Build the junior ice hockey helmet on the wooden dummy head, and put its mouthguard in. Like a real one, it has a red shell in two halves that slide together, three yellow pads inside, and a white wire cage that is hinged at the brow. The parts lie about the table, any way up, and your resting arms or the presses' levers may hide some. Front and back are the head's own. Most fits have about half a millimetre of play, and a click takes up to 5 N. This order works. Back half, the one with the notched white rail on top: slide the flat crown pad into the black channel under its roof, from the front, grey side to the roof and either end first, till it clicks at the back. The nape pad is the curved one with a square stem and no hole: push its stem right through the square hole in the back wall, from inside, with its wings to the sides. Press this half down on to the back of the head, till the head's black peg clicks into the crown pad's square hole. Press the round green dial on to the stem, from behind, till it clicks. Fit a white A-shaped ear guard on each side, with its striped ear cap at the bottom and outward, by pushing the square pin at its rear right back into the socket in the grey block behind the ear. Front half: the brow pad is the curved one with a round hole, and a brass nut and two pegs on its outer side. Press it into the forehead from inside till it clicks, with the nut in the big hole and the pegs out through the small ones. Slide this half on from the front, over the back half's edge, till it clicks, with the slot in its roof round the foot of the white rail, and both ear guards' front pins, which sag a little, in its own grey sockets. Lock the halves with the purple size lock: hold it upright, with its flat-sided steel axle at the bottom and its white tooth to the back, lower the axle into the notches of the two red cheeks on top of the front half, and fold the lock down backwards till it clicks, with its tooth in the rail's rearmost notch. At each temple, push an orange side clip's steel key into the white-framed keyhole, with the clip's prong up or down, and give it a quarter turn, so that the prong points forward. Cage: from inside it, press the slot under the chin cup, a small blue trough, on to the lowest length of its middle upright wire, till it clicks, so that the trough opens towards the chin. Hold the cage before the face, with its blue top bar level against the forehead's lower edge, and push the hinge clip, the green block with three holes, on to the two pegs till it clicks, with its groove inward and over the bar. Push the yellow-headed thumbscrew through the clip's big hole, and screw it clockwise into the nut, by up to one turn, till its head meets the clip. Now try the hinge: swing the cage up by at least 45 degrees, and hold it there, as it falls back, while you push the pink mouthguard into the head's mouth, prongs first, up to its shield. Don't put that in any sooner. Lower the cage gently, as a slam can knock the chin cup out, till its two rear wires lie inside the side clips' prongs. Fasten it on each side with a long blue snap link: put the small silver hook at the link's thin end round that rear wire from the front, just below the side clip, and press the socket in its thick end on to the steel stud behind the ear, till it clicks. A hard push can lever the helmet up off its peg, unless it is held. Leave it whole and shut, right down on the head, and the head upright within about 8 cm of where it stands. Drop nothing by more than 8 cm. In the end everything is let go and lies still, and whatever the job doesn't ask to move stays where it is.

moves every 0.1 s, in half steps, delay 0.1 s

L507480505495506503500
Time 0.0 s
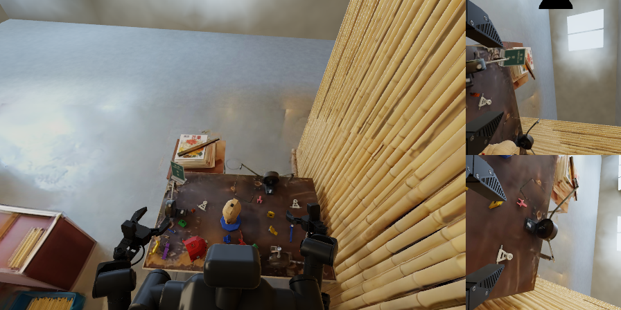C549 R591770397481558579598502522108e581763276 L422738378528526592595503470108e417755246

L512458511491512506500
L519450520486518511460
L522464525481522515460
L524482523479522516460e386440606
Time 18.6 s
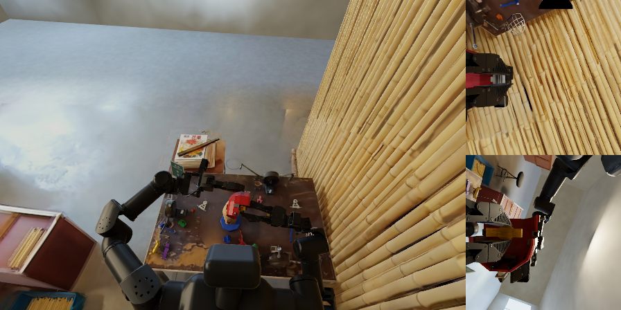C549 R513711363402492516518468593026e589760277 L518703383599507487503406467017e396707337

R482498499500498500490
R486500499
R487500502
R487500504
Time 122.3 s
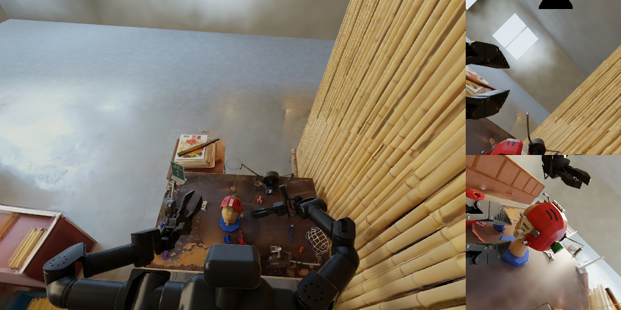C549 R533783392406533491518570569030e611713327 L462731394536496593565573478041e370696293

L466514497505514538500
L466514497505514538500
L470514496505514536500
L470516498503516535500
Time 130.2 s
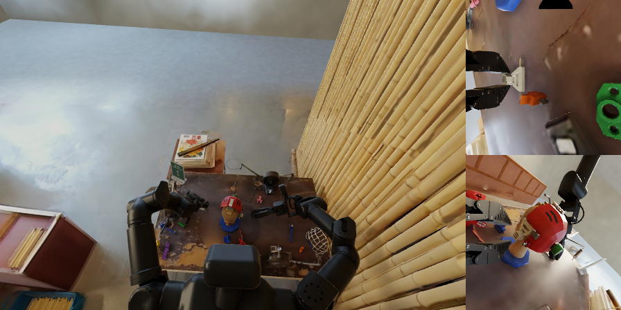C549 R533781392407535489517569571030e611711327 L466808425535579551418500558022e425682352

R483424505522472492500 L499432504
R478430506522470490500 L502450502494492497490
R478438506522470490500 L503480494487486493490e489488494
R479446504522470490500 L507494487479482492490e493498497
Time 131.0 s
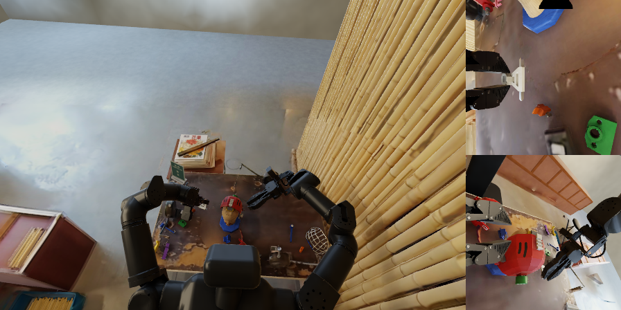C549 R527759393422554467491543590030e606698335 L467798421533586539409518538022e423675350

R476462506524472490500 L508494489475476491490
R478464506524470490500 L508494489473476491490
R479468504522470490500 L508494491473476491490
R481472504520472490500 L503496493475476491490
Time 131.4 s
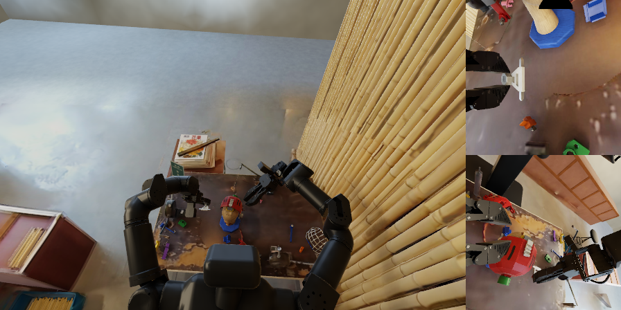C549 R523752394434565461475529592030e600693339 L469797417534590527406530517022e425677351

R483474505522470490500 L506496489476476489490e499534506
R481476504522470490500 L504498489475476491490e497538506
R481478504522470490500 L506496489474476489490
R481478504522470490500 L508496489474476489490
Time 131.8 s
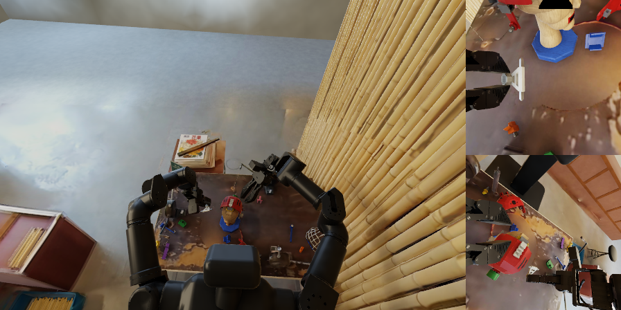C549 R520747395448575460457518589030e594689343 L470796414537592516408538494022e426683352

R483480505520472490500 L504498491473476491490
R481482504520472490500 L504500489475476491490
R481484504522470490500 L504500489475476491490
R481484504522470490500 L505498487473476491490
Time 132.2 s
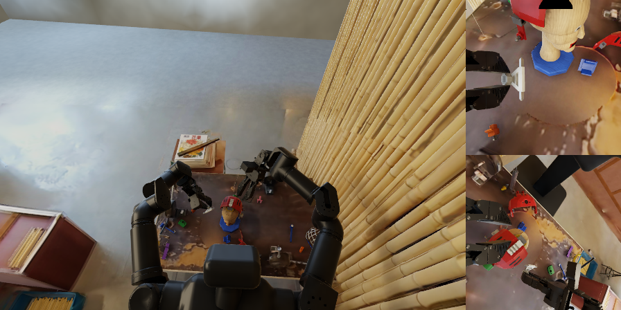C549 R516744396462585463440508580030e588685345 L472794411542591504414541470022e427692353

R483486505522470490500 L502500488473474491490
R483490505522470490500 L503502486473474491490
R481492504520472490500e468468506 L503502484473476491490
R481496502521472488500e469466504 L505500483474476489490
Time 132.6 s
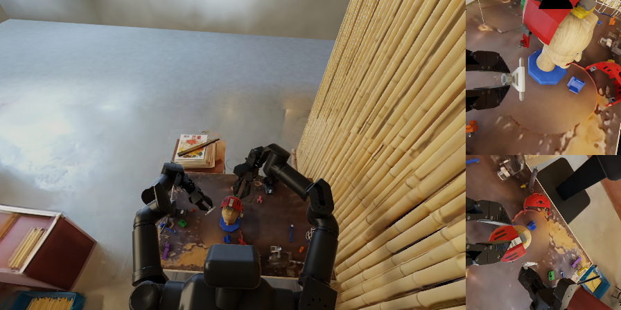C549 R513742397475592470425501566030e583681347 L474793408548588494424538447022e426701353

R485496505523470488500 L505500485474476489490
R483502505522470490500 L505498483473476491490
R481506504522470490500 L507500483473476491490
R481512502523470488500 L508496481471476490490
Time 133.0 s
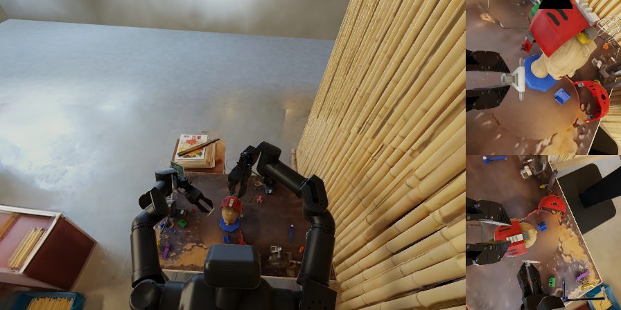C549 R510742398488598482413498549030e577677347 L475793404556582487438531429022e423707351

R479516502520470490500 L508498481472474488490
R479534502520470490500 L508498481472476488490
R481552504522470490500e479496502 L506498481471476490490
R488536498512482492500e487494502 L510498482473476491490
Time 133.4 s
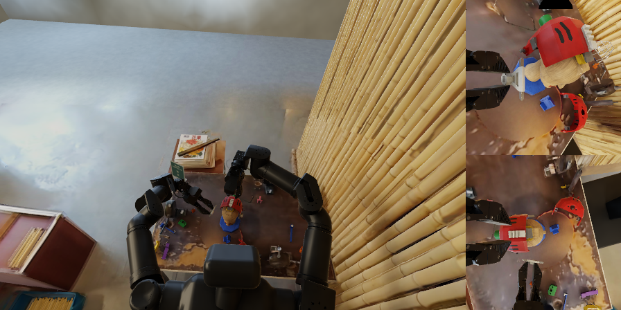C549 R506747400497600497404498529030e574675348 L477792401565574482454520413022e418708349

R499512496503494496500 L508494481471476490490
L509492483472476488490
L507494483474476489490
L518496483483486495490
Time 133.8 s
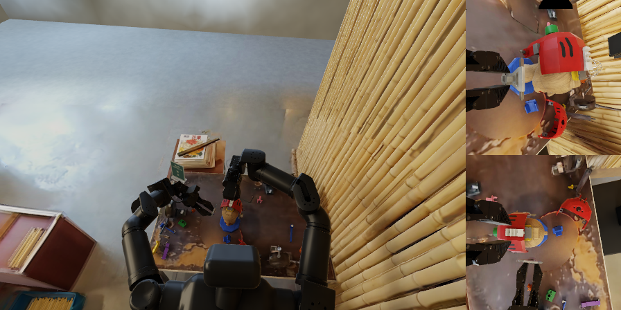C549 R505750399499600500403499524030e572675348 L478791398573565481471504404022e414707348

L527494489494496499490
L528490493
L520494494e494496499
L515496495
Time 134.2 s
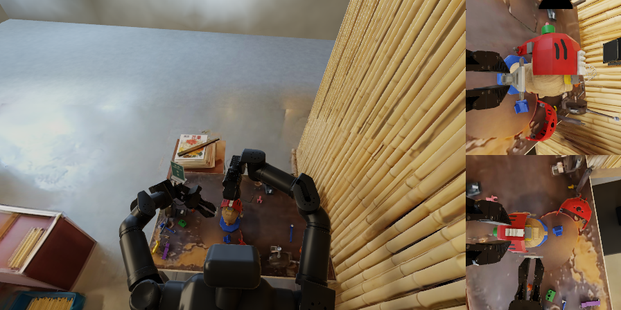C549 R505750399499600500403499524030e572675348 L483790395575563480475500403022e412705347

L516494499
L513498496
L513496496
L515496497
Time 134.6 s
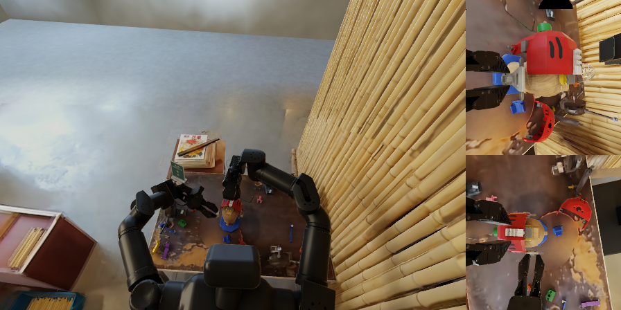C549 R505750399499600500403499524030e572675348 L486789395575563480475500403022e411705347

L509498498
hold
hold
hold
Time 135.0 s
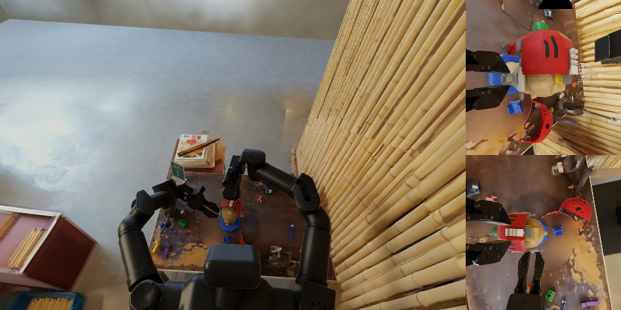C549 R505750399499600500403499524030e572675348 L487788394575563480475500403022e412704347

hold
R502516500
R502528502500502498500
R502530500
R498526498
R498522498
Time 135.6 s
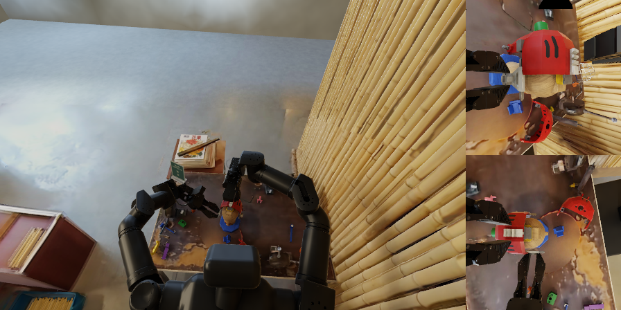C549 R505754400500600500403500525030e572676348 L487788394575563480475500403022e412704347

R498520498
R498518498
R500514500
R500514500e504518503
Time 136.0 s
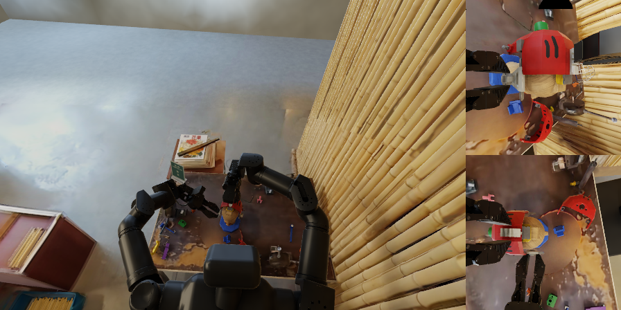C549 R505757400500600500403500525030e572678349 L487789394575563480475500403022e412704347

R498514500e504520503
R496512497
R498506498
hold
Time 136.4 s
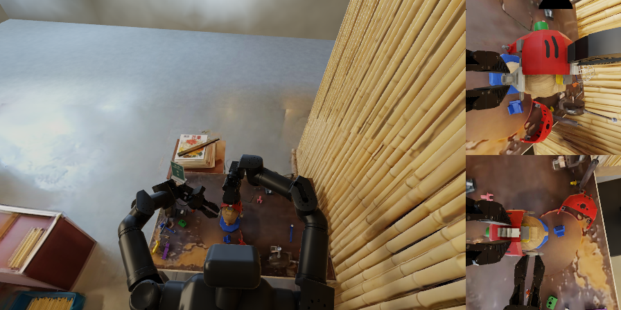C549 R505760400500600500403500525030e572680349 L487789394575563480475500403022e412704347

R500500500500500502470
R500500500500500502470
R498500500500500500479
R498500500500500500484
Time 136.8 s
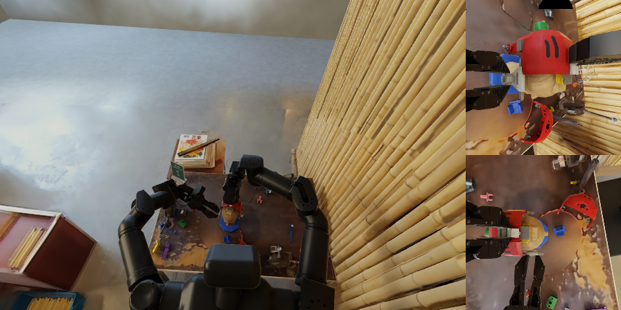C549 R506760400500600500403500525017e573681349 L487789394575563480475500403022e412704347

R498500500500500500484
R498500500500500500484
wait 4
L501500506
L502498511
L504498509
L503500505
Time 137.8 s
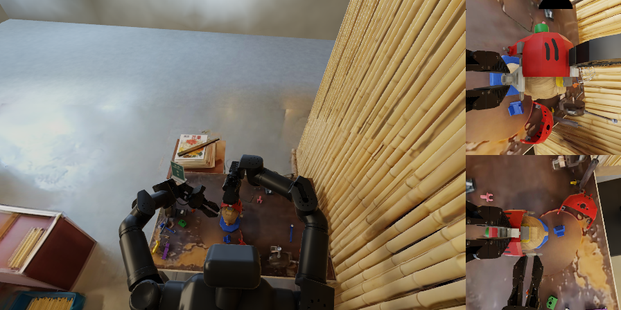C549 R505760400500600500403500525017e572681349 L487788396575563480475500403022e413705348

L501500504
L502500502
hold
hold
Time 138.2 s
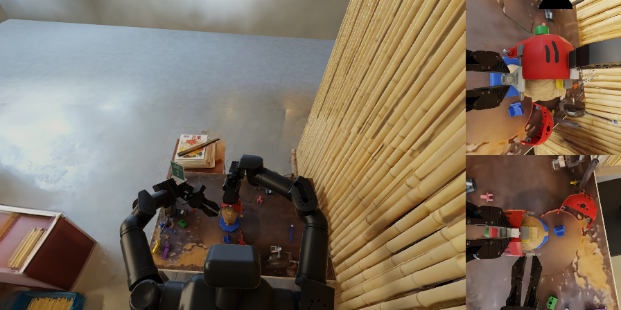C549 R505760400500600500403500525017e572681349 L487788396575563480475500403022e413705348

hold
L504498501
L504498501500498498490
L501500504
L501500504
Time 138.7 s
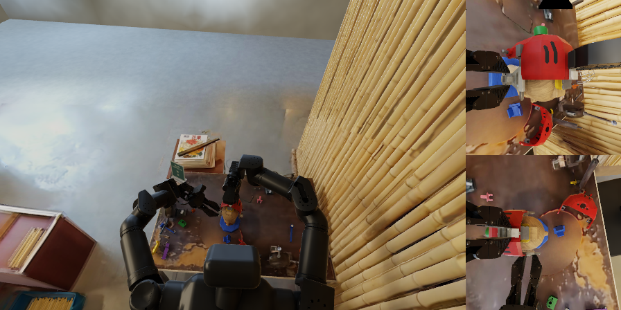C549 R505760400500600500403500525017e572681349 L488788397575563481475500403022e413705348

L501500506
L503500507
L503500507
L503500507
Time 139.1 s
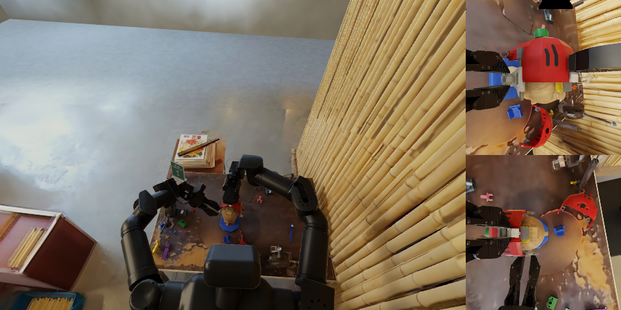C549 R505760400500600500403500525017e572681349 L488788398576563481476500403022e414706348

L501500504
hold
hold
hold
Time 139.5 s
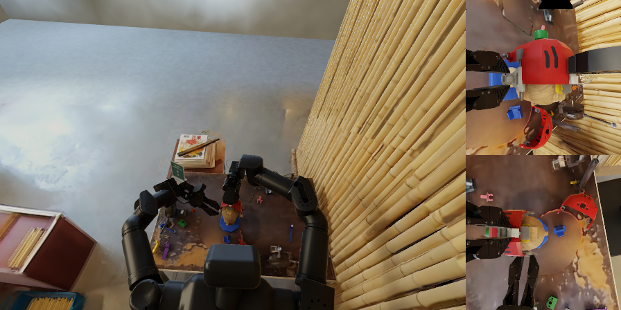C549 R505760400500600500403500525017e572681349 L488788398576563481476500403022e415707348

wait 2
R500500498
L502500502498500498490
L501500504
L502500509
L502500509
L501500506
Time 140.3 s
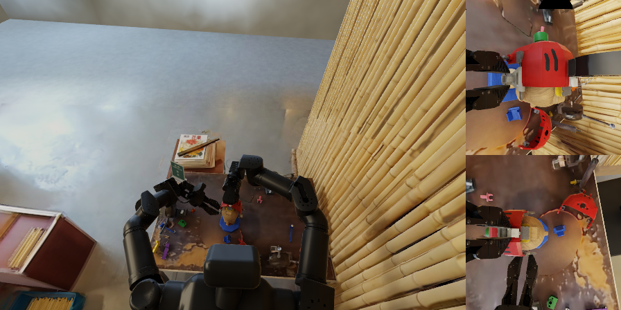C549 R505760400500600500403500525017e572681349 L489788399576562481476500403022e416708348

R501500496 L501500504
L501500504
L501500506
L501500506
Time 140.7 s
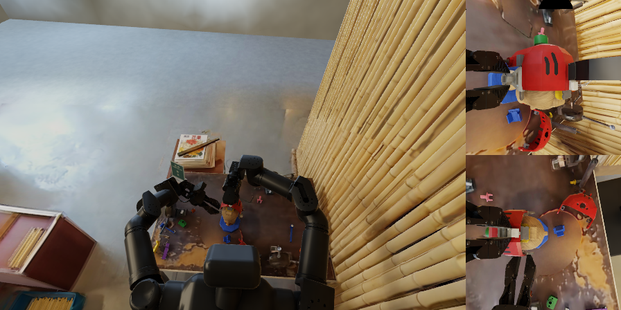C549 R505760399500600500403500525017e573680349 L489788401576562481476500403022e417709349

hold
hold
hold
hold
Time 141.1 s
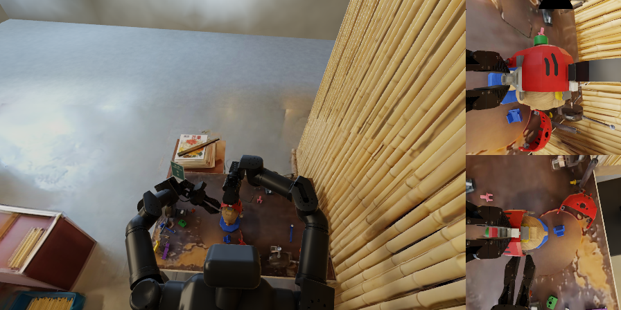C549 R505760399500600500403500525017e573680349 L489788401576562480475500403022e418709349

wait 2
R500500498500500500514 L500500502500500500514
R500500500500500500508 L500500500500500500508
R500500500500500500506 L500498500500500500506
R506500503
R506490503 L492492500
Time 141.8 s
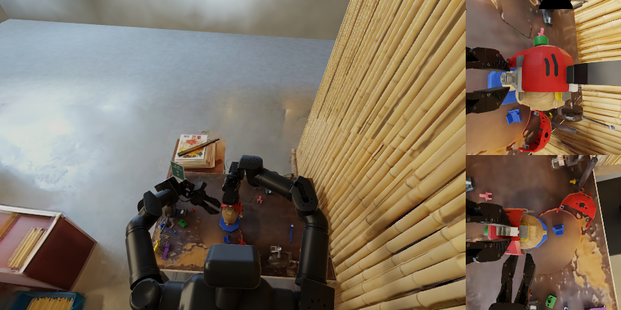C549 R505760399499600500403499525024e573680349 L489788401576562481475500403029e418709349

R506480503 L484488501
R501466504 L476482506
R502460502 L472478507
R501444504 L459466510
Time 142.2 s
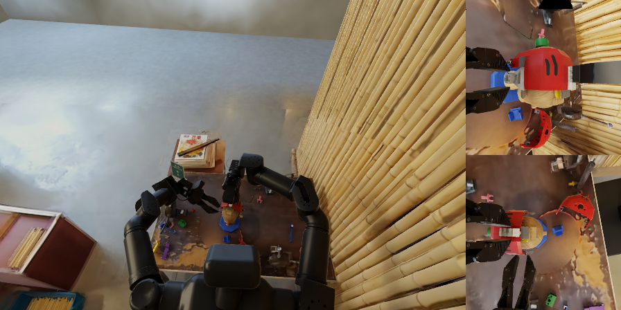C549 R505756399500600500403500525024e573679349 L486786401576562480475499403029e416708348

R504430503 L448456514
R501452504 L469470512
R501480506 L493488507
R504498503
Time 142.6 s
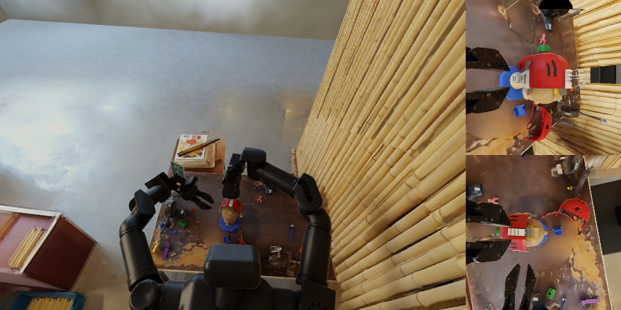C549 R505746399499600500403499525024e573675348 L478780404576562481476500403029e413705348

hold
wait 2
L505474487500502500500
L507448475502506502500
L514432448503514507493
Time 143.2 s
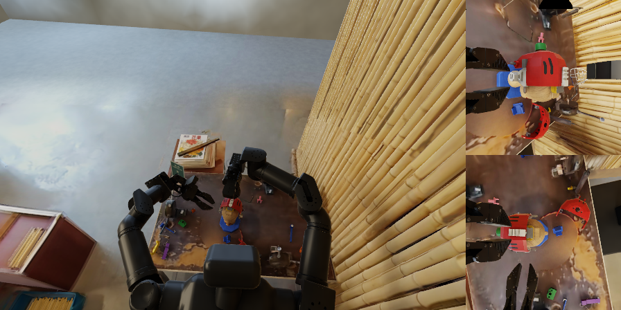C549 R505746399500600500403500525024e573675348 L479777402576562480474499403029e411702347

L524430421504520509493
L525454415504522509494
L521478423505520507500
L518494426502518509500
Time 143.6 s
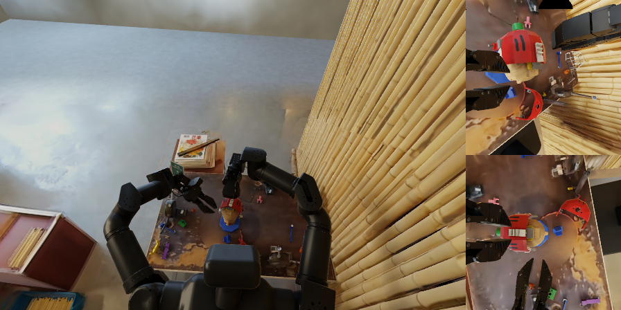C549 R505746399500600500403500525024e573675348 L484766388569567472462501407023e405687344

L512496451501510506500
L513504454503512505500
L513516441503514507500
L518518428502516509500
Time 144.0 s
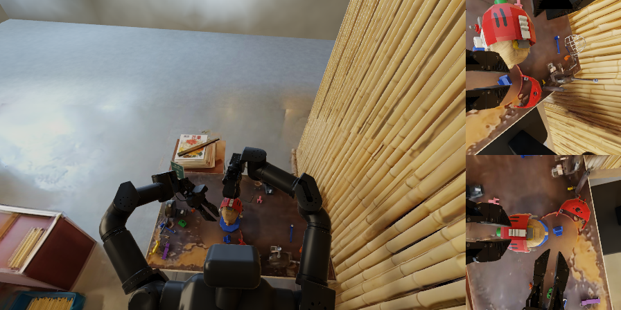C549 R505746399500600500403500525024e573675348 L487766376563571467453501412023e403682342

L512512451501512506500
L511518453501512506500e498502500
L512532447503514507500e502504502
L521534435503516505500
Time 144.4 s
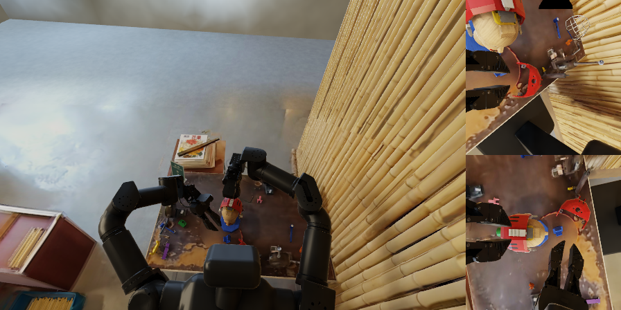C549 R505746399500600500403500525024e573675348 L490770366556574463445500416023e404680342

L511524455501510504500
L508532461501508506500
L510548459503510507500
L512552447501512506500
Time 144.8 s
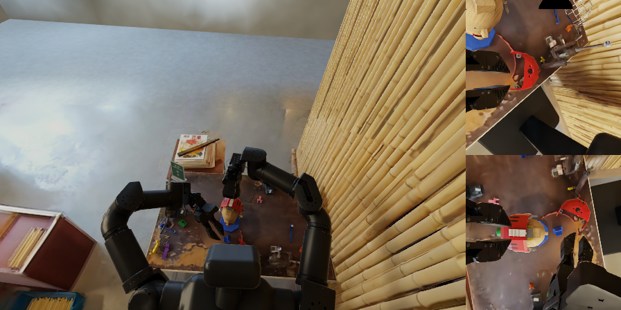C549 R505746399500600500403500525024e573675348 L493777357550577460439499421023e406680344

L507540463499508504500
L503536474500506502500
L501538482500504502500
L501536484499504504500
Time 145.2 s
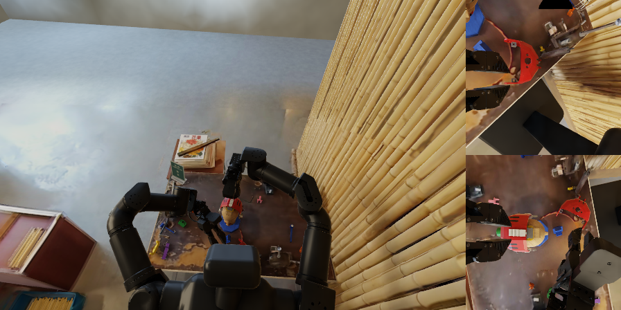C549 R505746399500600500403500525024e573675348 L494785350546578458434498425023e410682346

L502530488
L502524490e502518502
L500520492502502502500e498516502
L502516492
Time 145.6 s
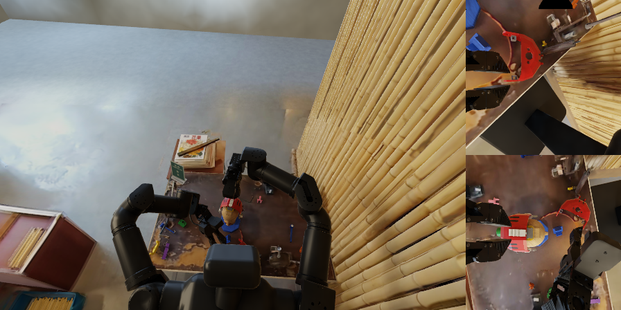C549 R505746399500600500403500525024e573675348 L495790347544579457433497426023e412685348

L501514494
L501516494
L501516494
L499512496500502500500
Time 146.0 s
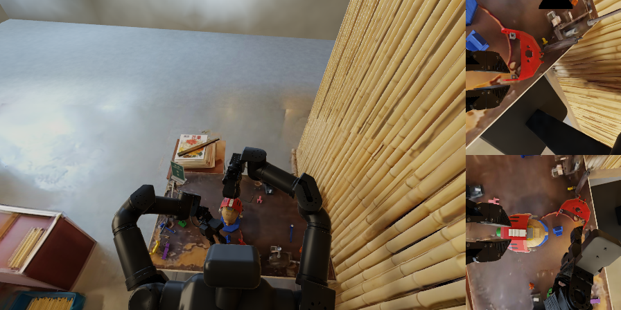C549 R505746399500600500403500525024e573675348 L495792346544579457432497426023e412687348

L498508498
L498504500
hold
hold
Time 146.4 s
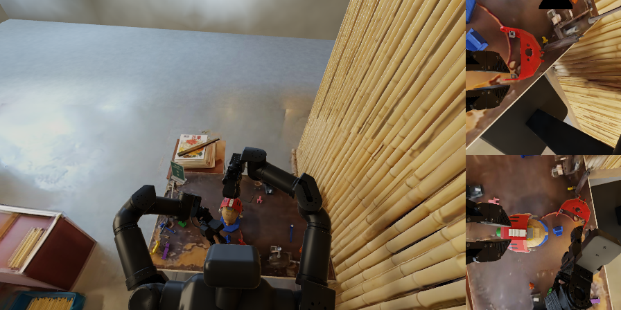C549 R505746399500600500403500525024e573675348 L495793346543579457432497427023e413688348

L506518491
L513532484
L514534480
L511524488
L510518492
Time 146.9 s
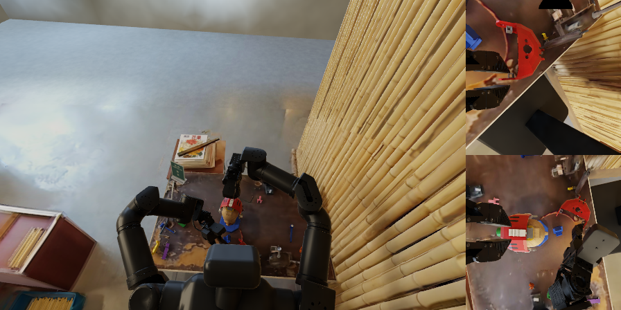C549 R505746399500600500403500525024e573675348 L498798343543579457432497427023e415691349

L507516493
L507514493
L507514495
L505510497
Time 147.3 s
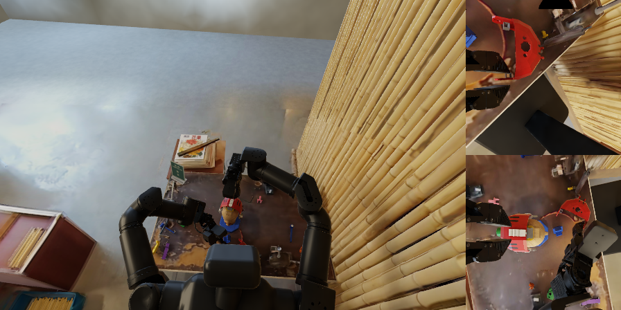C549 R505746399500600500403500525024e573675348 L499801342543579457432497427023e416693350

L503510496
L505512495
L505510495
L502506498
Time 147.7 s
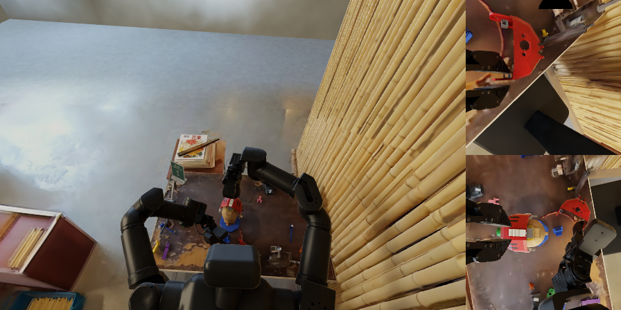C549 R505746399500600500403500525024e573675348 L500803340543579457432497427023e417694350

hold
L500502502502500502477
L502500500502500502477
L502498500500500500485
